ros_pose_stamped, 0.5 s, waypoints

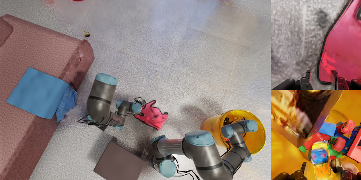R 498 -566 203, -1 0 -100, -82 -57 1, 59. L 224 91 57, 0 1 -100, 7 -100 0, 43. Camera 76 3 1386, 24 16 -96, 56 -83 0
right_pose: {position: {x: 0.4984, y: -0.5664, z: 0.2029}, orientation: {x: 0.885, y: -0.465, z: -0.002, w: 0.002}}
right_gripper: {position: 0.0592}
left_pose: {position: {x: 0.2238, y: 0.0912, z: 0.0570}, orientation: {x: -0.999, y: -0.035, z: -0.003, w: 0.003}}
left_gripper: {position: 0.0435}

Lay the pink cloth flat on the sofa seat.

right_pose: {position: {x: 0.4980, y: -0.5660, z: 0.3175}, orientation: {x: 0.886, y: -0.464, z: -0.002, w: 0.002}}
right_gripper: {position: 0.0596}
left_pose: {position: {x: 0.2238, y: 0.0912, z: 0.0571}, orientation: {x: -0.999, y: -0.035, z: -0.003, w: 0.002}}
left_gripper: {position: 0.0434}
